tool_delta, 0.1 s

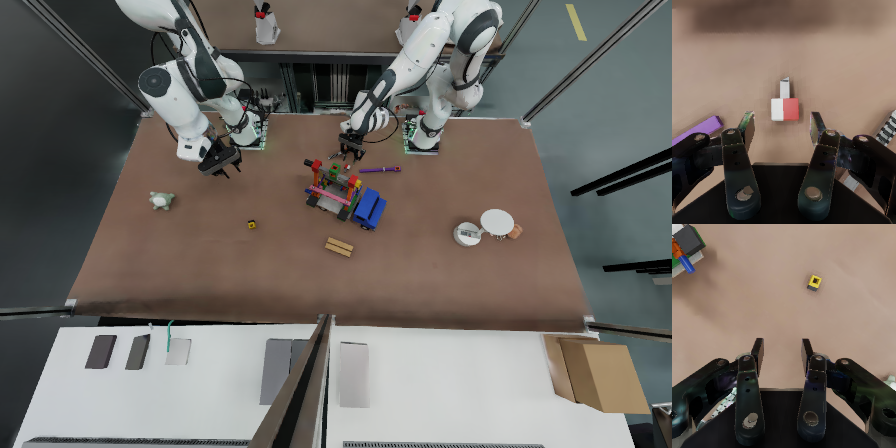R -386 690 433, 2 100 -3, -81 0 -58, 40. L 76 1004 699, -18 91 -37, -89 1 46, 50. Camera 1053, 0 95 31, 100 0 0

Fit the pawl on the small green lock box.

R500500500500500500500 L499501502500500499500
